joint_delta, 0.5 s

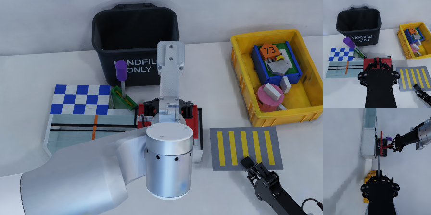R joints 58 72 -112 -106 -20 15 -43, 449 -199 95, 85 52 -7, 4 6 100, 6. L joints -78 9 86 -87 -115 14 76, 564 -48 161, 76 -5 -65, -7 -100 0, 8. Camera 203 -19 744, 51 -2 -86, -4 -100 0

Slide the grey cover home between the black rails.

R479493521520506482462494 L473480561526479468490492
